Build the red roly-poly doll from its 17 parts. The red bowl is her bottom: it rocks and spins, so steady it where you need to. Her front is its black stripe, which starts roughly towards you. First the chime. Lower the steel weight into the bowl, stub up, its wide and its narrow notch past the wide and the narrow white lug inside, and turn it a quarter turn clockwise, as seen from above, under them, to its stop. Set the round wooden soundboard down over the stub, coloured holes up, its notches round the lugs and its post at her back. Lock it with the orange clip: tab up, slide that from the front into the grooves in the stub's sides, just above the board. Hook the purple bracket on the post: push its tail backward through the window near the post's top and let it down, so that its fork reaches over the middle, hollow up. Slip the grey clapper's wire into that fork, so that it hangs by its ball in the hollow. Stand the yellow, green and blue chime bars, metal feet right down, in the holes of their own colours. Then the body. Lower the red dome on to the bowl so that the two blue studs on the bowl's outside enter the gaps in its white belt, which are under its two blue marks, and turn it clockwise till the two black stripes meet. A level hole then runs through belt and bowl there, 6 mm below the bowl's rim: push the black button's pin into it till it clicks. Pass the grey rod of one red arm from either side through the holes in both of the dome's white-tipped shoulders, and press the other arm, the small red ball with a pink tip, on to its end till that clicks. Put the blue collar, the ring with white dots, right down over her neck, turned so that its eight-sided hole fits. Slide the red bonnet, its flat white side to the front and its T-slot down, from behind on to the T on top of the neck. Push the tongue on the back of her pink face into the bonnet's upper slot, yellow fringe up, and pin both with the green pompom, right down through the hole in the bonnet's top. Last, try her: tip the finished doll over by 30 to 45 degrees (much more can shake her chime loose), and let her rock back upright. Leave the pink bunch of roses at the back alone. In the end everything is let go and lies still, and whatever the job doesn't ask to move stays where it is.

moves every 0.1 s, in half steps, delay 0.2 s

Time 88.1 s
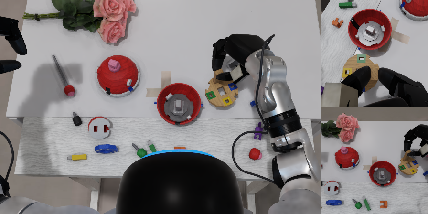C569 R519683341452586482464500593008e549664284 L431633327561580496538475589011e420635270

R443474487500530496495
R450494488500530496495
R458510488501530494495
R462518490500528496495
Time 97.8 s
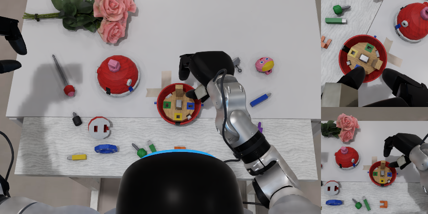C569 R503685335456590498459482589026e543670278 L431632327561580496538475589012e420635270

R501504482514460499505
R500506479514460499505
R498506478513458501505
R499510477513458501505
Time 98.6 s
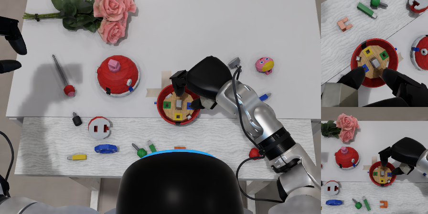C569 R502688327463593495420471553026e553667278 L431632327561580496538475589012e420635270

R499510472513462501505
R502514471514462499505
R504514472515462497505
R504516472517462498505
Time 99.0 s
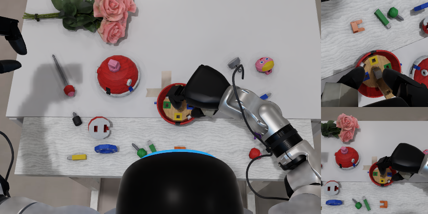C569 R502690322466594496409469528026e556665279 L431632327561580496538475589012e420635270

R504516472516462500505
R504516472514462499505
R503516474514464499505
R504510484509478500505
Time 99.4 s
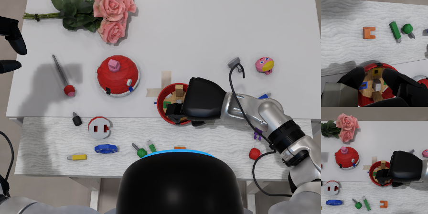C569 R502693316469595498405469501026e557663280 L431632327561580496538475589012e420635270

R505508487507480499505
R505506491507482499505
R505506491509482500505
R505504496506490501505
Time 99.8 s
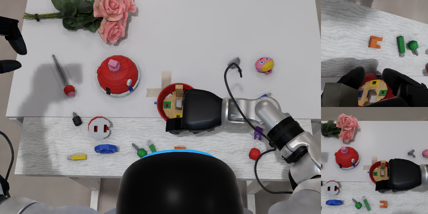C569 R501696312472596499406472481026e557661282 L431632327561580496538475589012e420635270

R502502497506490501505
R502500497506486501505
R501502494506484501505
R501504494506484501505
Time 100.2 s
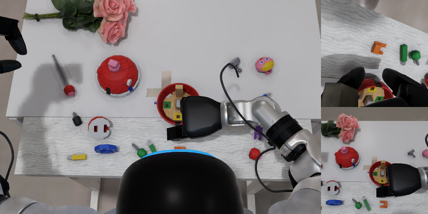C569 R502698310473596501408475469026e557661283 L431632327561580496538475589012e420635270

R501502498503492504505
R500498504501500503505
R501494507498504503505
R500492509498506503505
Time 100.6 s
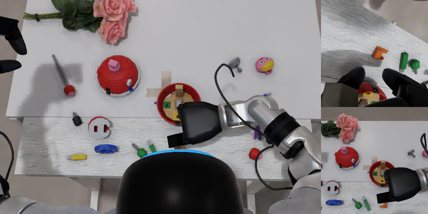C569 R502699308474597502412478459026e556660284 L431632327561580496538475589012e420635270

R501492507497506505505
R501492507497506505505
R499492506499506506505
R500494504498504503505
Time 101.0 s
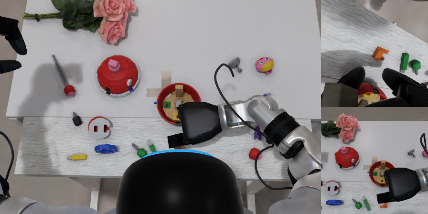C569 R502699308475597502412478459026e556660284 L431632327561580496538475589012e420635270

R499496502499502502505
R500498500499500502505
R500500500500500500505
R502500501500500500505
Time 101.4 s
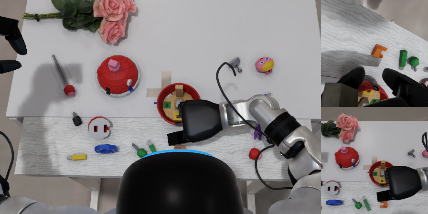C569 R502698309473596501411475461026e556660284 L431632327561580496538475589012e420635270

R502500501501500498505
R502500501501500498505
R499500502500500500505
R499500502502500501505
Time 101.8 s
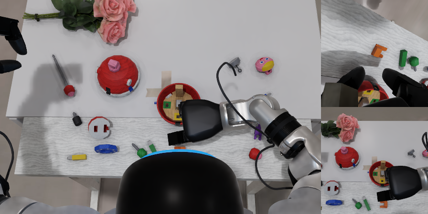C569 R502698309473596501411475461026e556660284 L431632327561580496538475589012e420635270

R500500500502500501505
R500500500500500500505
R500500500500500500505
R498502499500500500505
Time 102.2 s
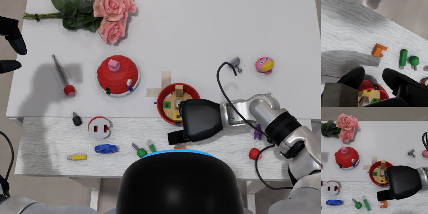C569 R502698309472596502411475461026e557660284 L431632327561580496538475589012e420635270

R500502500500500500505
R500502500500500500505
R500502496505486498505
R500504491511472497505
R501508487516462493505
R502512485516460493505
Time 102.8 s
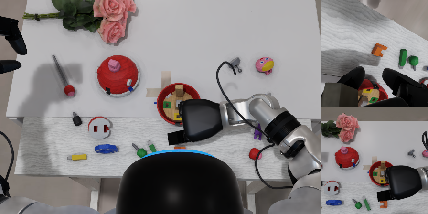C569 R502698309472596503413476457026e556659285 L431632327561580496538475589012e420635270

R502512485516460493505
R502512485516460493505
R503514483516462493505
R501514482516460493505
